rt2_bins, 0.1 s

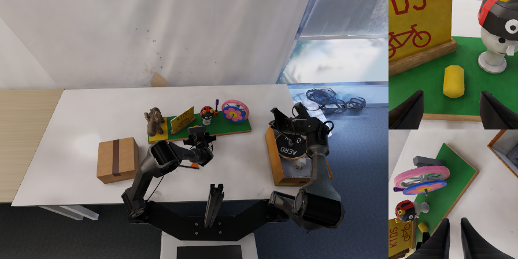R 294 -285 254, 60 26 -76, -52 -59 -62, 11. L 368 36 69, 86 11 -50, 14 -99 1, 55. Camera -196 46 966, 55 1 -84, 0 -100 -1

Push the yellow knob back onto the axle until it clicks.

0 119 124 131 109 120 139 230 128 128 128 128 128 128 113
